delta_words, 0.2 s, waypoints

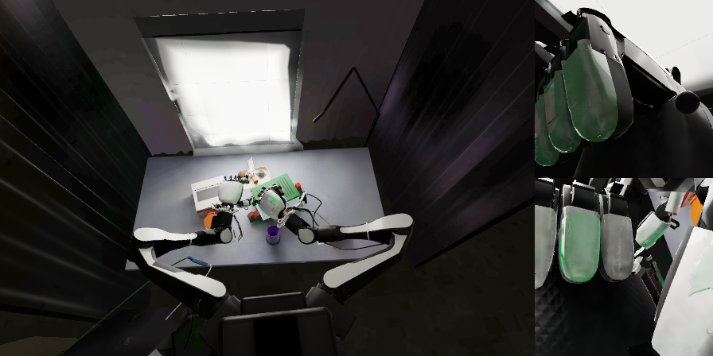R 9 1022 521, -22 92 34, 83 36 -43, 33, tips 47 100 70, 48 42 73, 23 73 8, 36 71 -7, 49 71 -22. L -109 1063 572, 75 49 45, -13 -55 83, 55, tips 25 -113 78, 26 -31 82, 18 -73 13, 35 -70 1, 50 -70 -13. Camera 1280, -2 86 51, 100 2 0

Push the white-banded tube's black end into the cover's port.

R right 12 down 2 away 25 tipnear 2 cw 4 tipleft 6 close 33t500500500i500500500l500500500 L right 0 tipaway 0 open 5t500501500i500499500m500500500
